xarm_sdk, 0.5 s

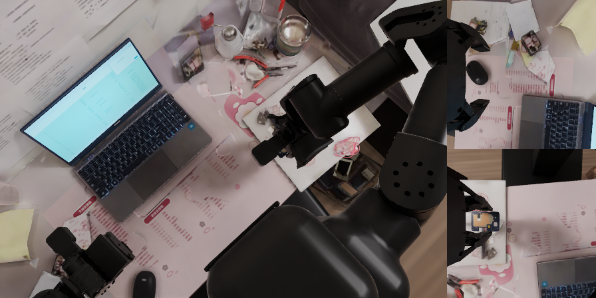R 201 -273 68, 1 9 -100, 99 -14 0, 49. L 290 279 96, 2 0 -100, 3 -100 0, 105. Camera 164 0 1205, 13 -12 -98, -70 -72 0
right.set_servo_cartesian([200.5, -273.1, 68.1, -179.8, -5.3, 82.2])
right.set_gripper_position(396)
left.set_servo_cartesian([289.8, 279.4, 96.1, 179.9, -1.0, 1.9])
left.set_gripper_position(849)

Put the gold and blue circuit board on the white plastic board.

right.set_servo_cartesian([211.2, -349.6, 67.9, -179.9, -5.1, 82.1])
right.set_gripper_position(240)
left.set_servo_cartesian([289.9, 279.7, 96.1, 179.9, -1.1, 1.9])
left.set_gripper_position(847)
